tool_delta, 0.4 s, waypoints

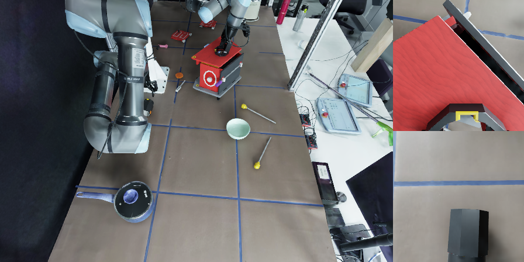R -291 908 884, -3 99 -15, -99 -1 11, 86. L 159 752 1099, -25 97 -2, 7 0 -100, 83. Camera 1024, 1 82 57, 100 -1 0

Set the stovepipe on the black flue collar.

R499502519501506506499 L500500500500500500459
